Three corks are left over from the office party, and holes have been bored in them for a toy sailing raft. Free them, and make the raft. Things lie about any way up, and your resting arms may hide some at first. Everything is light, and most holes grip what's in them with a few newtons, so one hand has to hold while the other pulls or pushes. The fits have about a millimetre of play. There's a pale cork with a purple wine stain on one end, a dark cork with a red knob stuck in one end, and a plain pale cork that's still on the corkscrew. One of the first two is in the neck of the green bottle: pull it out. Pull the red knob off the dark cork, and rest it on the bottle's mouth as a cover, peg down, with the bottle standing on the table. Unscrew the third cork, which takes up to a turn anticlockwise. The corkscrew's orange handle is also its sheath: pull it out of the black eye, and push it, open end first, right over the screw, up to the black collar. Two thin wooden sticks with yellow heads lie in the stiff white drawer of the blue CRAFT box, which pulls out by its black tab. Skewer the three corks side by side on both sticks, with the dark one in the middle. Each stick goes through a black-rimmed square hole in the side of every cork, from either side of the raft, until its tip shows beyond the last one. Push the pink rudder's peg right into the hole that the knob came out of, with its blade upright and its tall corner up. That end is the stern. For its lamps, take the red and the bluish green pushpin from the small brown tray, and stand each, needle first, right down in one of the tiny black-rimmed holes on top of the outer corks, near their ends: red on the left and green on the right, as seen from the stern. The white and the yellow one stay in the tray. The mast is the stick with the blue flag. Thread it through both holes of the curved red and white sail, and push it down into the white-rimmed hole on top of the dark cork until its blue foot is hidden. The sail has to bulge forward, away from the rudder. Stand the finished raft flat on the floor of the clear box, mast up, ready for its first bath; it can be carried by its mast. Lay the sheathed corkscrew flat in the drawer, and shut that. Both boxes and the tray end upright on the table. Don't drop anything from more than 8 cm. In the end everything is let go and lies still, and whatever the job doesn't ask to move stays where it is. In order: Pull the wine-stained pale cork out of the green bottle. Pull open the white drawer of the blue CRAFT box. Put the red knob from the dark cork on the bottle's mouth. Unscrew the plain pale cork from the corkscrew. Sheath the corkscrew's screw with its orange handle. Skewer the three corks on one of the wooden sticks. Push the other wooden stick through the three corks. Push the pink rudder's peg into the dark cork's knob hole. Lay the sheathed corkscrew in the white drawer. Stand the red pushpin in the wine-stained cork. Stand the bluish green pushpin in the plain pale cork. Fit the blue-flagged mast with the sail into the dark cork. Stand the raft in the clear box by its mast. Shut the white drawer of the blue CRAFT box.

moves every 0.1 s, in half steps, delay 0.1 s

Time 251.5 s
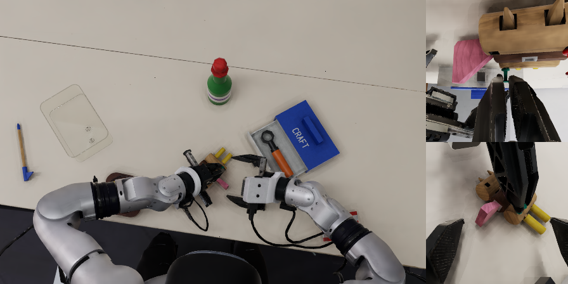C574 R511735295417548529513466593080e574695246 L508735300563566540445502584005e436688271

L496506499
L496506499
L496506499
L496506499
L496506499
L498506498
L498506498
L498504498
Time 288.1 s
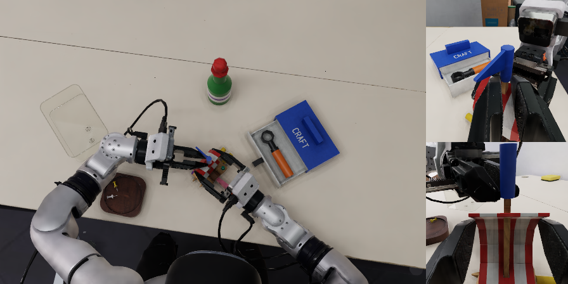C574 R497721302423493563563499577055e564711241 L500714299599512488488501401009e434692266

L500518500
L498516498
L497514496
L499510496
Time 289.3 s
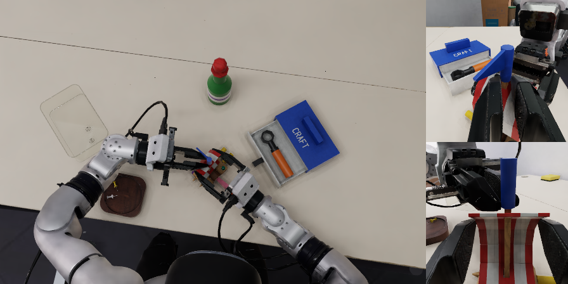C574 R497721302423493563564499577055e564711241 L500716299599511489488502401009e435693267

R500500500500500500515
R500500500500500500513
hold
hold
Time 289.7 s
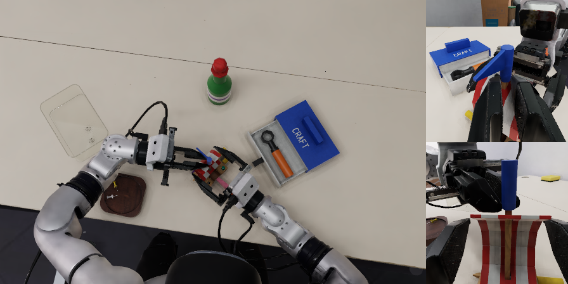C574 R497720302423492563563499577068e564711241 L500716299599511489488502401009e435693267

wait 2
L500500500
L500496500
R520504485
R540506468 L500496500
R548500458 L502490502
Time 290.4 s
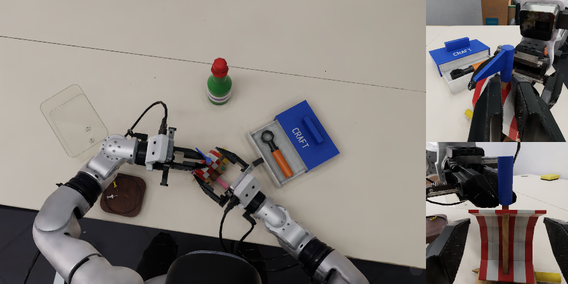C574 R499722300423494564564499577068e565710239 L500716299599512489488501401009e434693266

R541488464 L502488500
R530486473 L502486502
R523486478 L504476501
R522488483 L505468503
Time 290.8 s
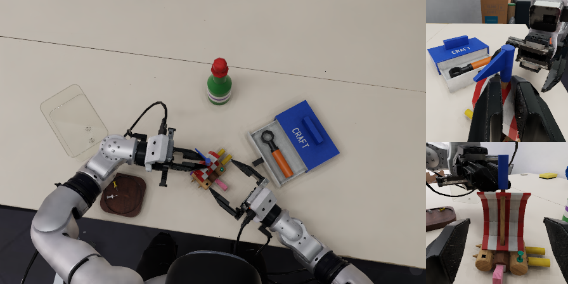C574 R506721294423493563563498577068e570707234 L500716298598514488488500401009e434692266

R520488485 L507462503503500495491
R515492490 L509462507505500491491
R509494495 L509458507506500489491
R508498497 L509456509508500489491
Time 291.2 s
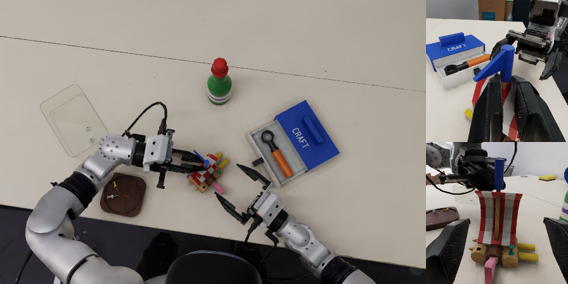C574 R509719292422493563563498578068e572705232 L499715297598516487487497401009e432690266

R508498497 L511452508509500491491
R510498497 L512452510509500491491
R508500497 L510454511508498489491
R506500497 L510460511508498489491
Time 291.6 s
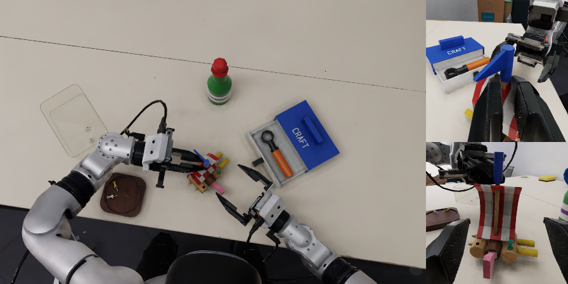C574 R509719292422492563563498578068e573704231 L499712297598516486487496401009e432689266

R504500497 L510464511508498489491
R504502499 L509468509509500491491
R506502499 L510468511509500491491
R506504499 L510470511509500491491
